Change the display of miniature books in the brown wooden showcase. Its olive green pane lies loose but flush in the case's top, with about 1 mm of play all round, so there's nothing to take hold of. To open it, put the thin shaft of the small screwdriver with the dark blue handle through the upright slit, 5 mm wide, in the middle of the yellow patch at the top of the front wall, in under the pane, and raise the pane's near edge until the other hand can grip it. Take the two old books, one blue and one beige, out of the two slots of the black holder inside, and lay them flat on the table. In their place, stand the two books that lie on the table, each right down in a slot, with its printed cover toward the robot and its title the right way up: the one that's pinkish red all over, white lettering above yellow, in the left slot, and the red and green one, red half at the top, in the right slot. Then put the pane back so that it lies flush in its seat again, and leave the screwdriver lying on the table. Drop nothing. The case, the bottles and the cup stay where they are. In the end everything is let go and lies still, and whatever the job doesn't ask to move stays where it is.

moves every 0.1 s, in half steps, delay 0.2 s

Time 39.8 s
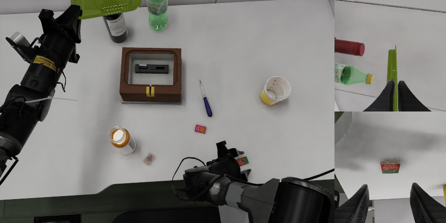C575 R554707269567569528469492595042 L451635343526514595492402517003

R502514504498502494500
R502514502498502494500
R502516502496502494500
R502516502498502494500
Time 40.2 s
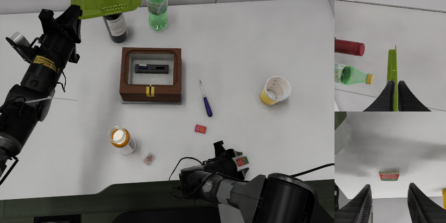C575 R554710270570566527468495595038 L451635343526514595492402517003

R502514502498500494500
R502514500498500494500
R500510500
R500506500
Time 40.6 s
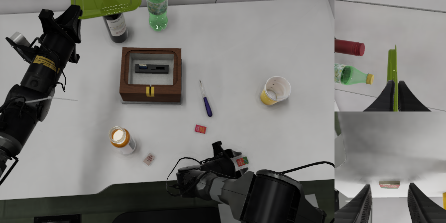C575 R554712270572564526468498595038 L451635343526514595492402517003

R500506498
R500506498
R500506498
R500506498
R498506498
R498506498
R498506498
R500506498498500502473
R500506500498500502473
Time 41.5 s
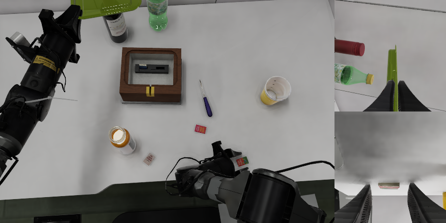C575 R554713270574562526468499595038 L451635343526514595492402517003

R498506498498500502486
R498506496498502502492
R498506496498502502492
R498506496498500502491
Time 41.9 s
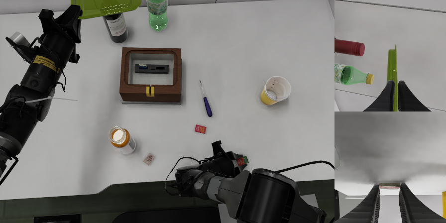C575 R554713270574562527467498595020 L451635343526514595492402517003

R500492500502500506490
R500480504505502512490
R476466535521506523490
R457452566536510532490
R437442589552524541490
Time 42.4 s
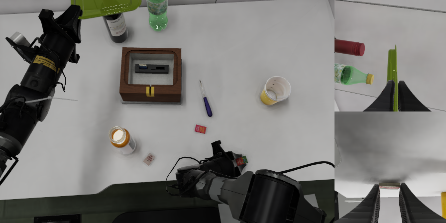C575 R553712270572564527467497594020 L451635343526514595492402517003

R425436600562536549490
R423434590559550559490
R428434575553560565490
R429434561545564568490
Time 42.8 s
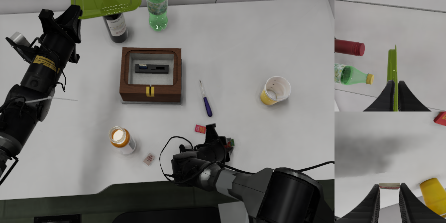C575 R542706284558572537485465593019 L451635343526514595492402517003

R427436552538566572490
R425434548532566576490
R424432546530566578490
R422428548528566579490
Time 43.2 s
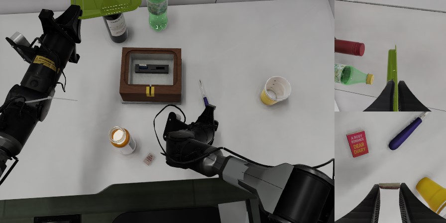C575 R531699293545580539525447581019 L451635343526514595492402517003

R421426552526566579490
R421428560524566579490
R421432566524564577490
R420434586530562578490
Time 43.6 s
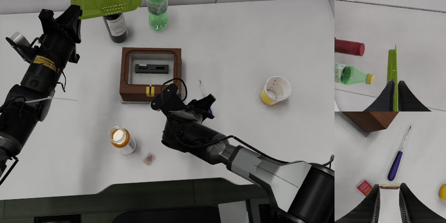C575 R517689302521589541575458551019 L451635343526514595492402517003

R421438602534562576490
R428462621539552564490
R433482633541544552490
R450504612536528534490
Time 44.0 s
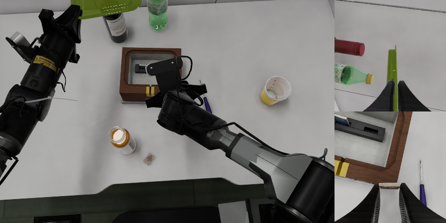C575 R503681316501586552598490516019 L451635343526514595492402517003

R464514586529516521490
R479526551516508507490
R489532529506504500490
R495538516500502496490
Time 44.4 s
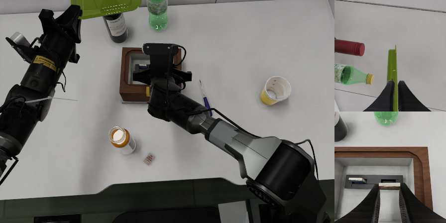C575 R495685332496576565600505500019 L451635343526514595492402517003

R497540512498502494490
R500524510
R500508510500502500490
R500492510
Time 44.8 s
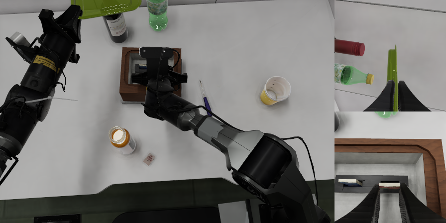C575 R493696334500577564600501499019 L451635343526514595492402517003

R500486508
R500486508
R500486508
R502486506
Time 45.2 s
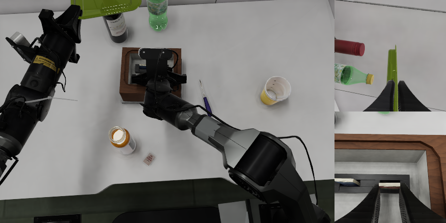C575 R493697335501577564600500499019 L451635343526514595492402517003

R502486506
R502486506
R500486504
R498488502
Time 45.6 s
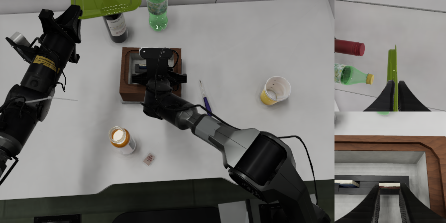C575 R494697335501577564600501498019 L451635343526514595492402517003

R498490500
R500492500
R500494500
hold
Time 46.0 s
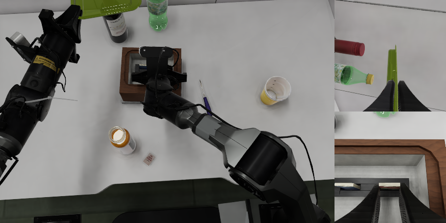C575 R493696336500576565600501498019 L451635343526514595492402517003

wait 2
R502502500
R502504500
R504504502
R504506502
R502506502
R502506500
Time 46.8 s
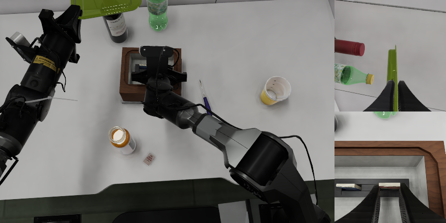C575 R493696336500576565600502498019 L451635343526514595492402517003

R500506500
R500506500
R500506500
R500506500
R502504500
R502504500
R502504500
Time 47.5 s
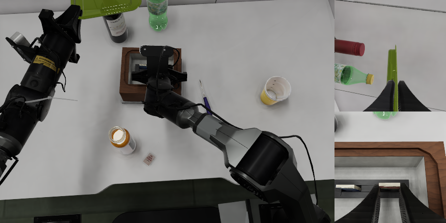C575 R493696336500576565600502498019 L451635343526514595492402517003

R502504500
R502504498
R502504498
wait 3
R500504500498500498490
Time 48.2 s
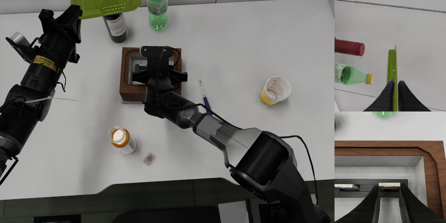C575 R494696336500576565600502498019 L451635343526514595492402517003

R500508500
R500512500
R498512502
R498510502498502498490
R498512502
R498506502
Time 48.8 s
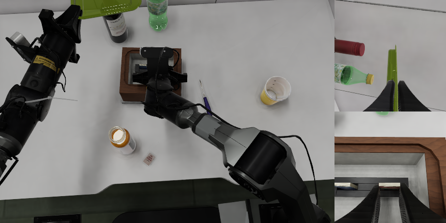C575 R494698336501577564600501498019 L451635343526514595492402517003

hold
R498494502
R498494502
R498494502
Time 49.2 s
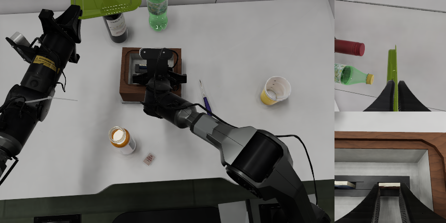C575 R494700336501577563600500498019 L451635343526514595492402517003

R498496500
hold
hold
hold
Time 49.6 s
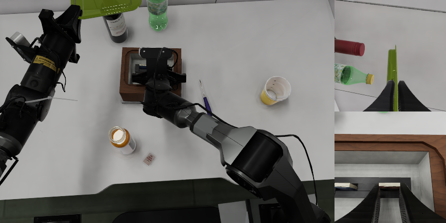C575 R493700336501577564600500498019 L451635343526514595492402517003

R500498500500500500516
R500500500500500500516
R500500500500500500510
hold
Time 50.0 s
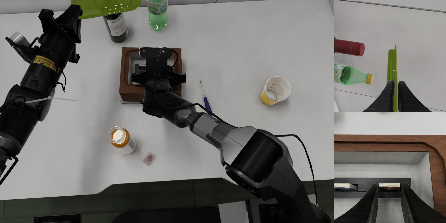C575 R493699336501577564600500498024 L451635343526514595492402517003

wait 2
R504488496
R506474496502500502500
R498448494506500506500
R490428492507500510500
R470436495505500510500
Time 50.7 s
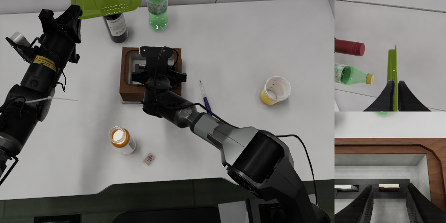C575 R493697336501576565600501497034 L451635343526514595492402517003

R452450498506498508500
R448466497504496504500
R454496496
R464520494496498496500
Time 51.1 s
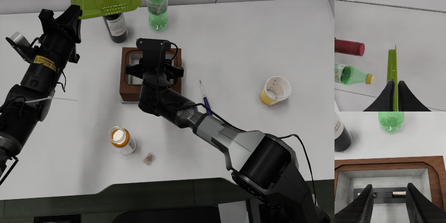C575 R489686337497573568600508496034 L451635343526514595492402517003

R470528495494498496500
R474526495494498496500
R478518495
R486516497
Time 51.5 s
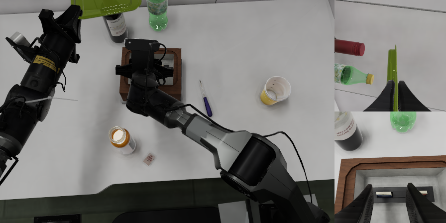C575 R483688337497574567600507497034 L451635343526514595492402517003

R492518498498498496500
R494520500
R496522500
R496516498
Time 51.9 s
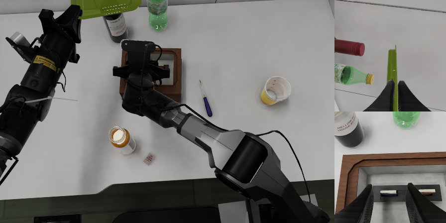C575 R482690337498575566600506496034 L451635343526514595492402517003

R496510498
R498506498
R498506498
R498506498
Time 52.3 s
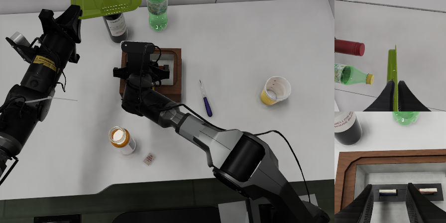C575 R482692337499575566600505496034 L451635343526514595492402517003

R498506498
R498506498
R498504498
hold
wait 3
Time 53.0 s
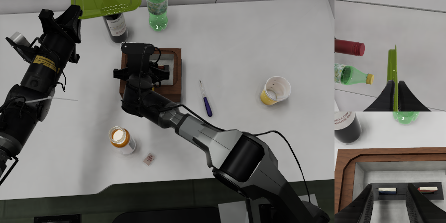C575 R482693337499575566600504497034 L451635343526514595492402517003

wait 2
R498508502498500498500
R496516502
R496524504496500496500
R496526504
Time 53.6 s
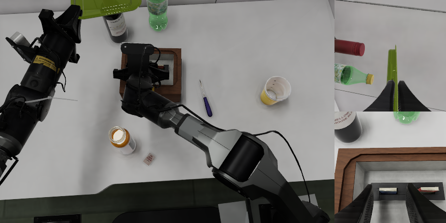C575 R482693337499575566600504497034 L451635343526514595492402517003

R496518502498500496500
R498514502
R498504502
R498496502
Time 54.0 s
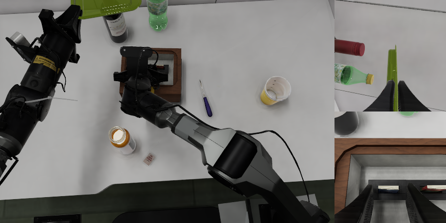C575 R481699337501576565600501498034 L451635343526514595492402517003

R498492502
R498490502
R500492502500502502477
R500492502500502502477
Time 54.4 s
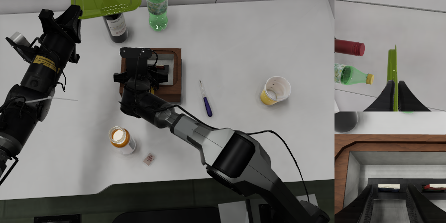C575 R481700337501577564600500498034 L451635343526514595492402517003

R500492502500502500489
R500494502500500500492
R500496502500500500492
R500498500500500502492
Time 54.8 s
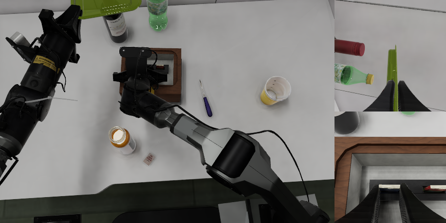C575 R481699337501576565600501498020 L451635343526514595492402517003

R504482500
R506468498502500504490
R508440494504502508490
R508420490503502512490
R522408467491510522490
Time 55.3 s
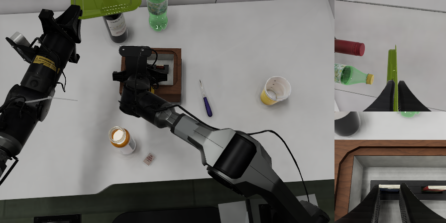C575 R481696337500576565600502498019 L451635343526514595492402517003

R537406444481516529490
R555422407460520532490
R570438381446522533490
R585472366437520525490
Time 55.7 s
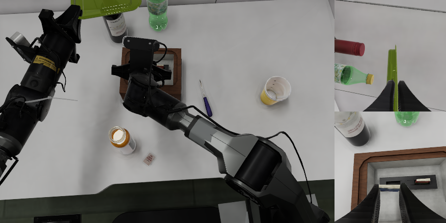C575 R482682333493577564599513494019 L451635343526514595492402517003

R593498358431518519490
R599534363427512510490
R603558367426508504490
R598584375424504500490
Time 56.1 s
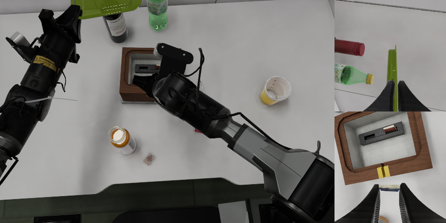C575 R496672310485593534593524474019 L451635343526514595492402517003

R592598378422504498490
R574612382416506506490
R558620383411510512490
R519612401411518526490
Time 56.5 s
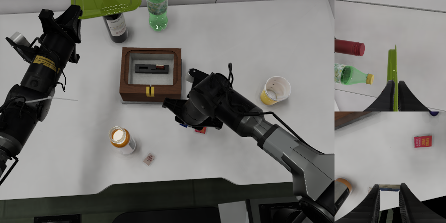C575 R512685291485599494592512462019 L451635343526514595492402517003

R488600419414528536490
R462578454430536539490
R451564480444542537490
R460550498463532524490
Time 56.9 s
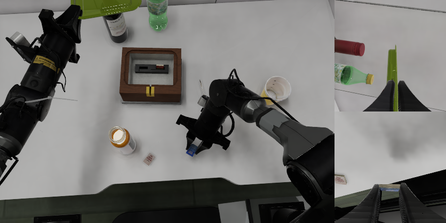C575 R516701279473585456587503452019 L451635343526514595492402517003

R472542505475522515490
R488532499484512505490
R496524494488506501490
R500514494492504500490
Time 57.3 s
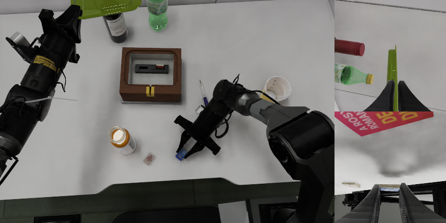C575 R510710277451567443577502436019 L451635343526514595492402517003

R500508496
hold
hold
hold
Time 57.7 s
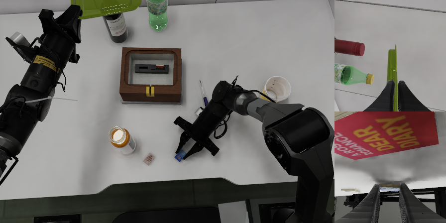C575 R509713277450564442576500435019 L451635343526514595492402517003

R500502498496502500518
R502502498498502500518
R502500498498502500511
hold
hold
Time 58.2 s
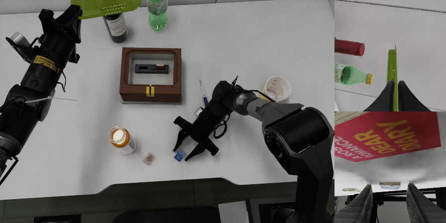C575 R509713277450564442575500434035 L451635343526514595492402517003

R502502496
R506490494502498498500
R508478492506494500500
R513466511520486497505
R519458525534476496505
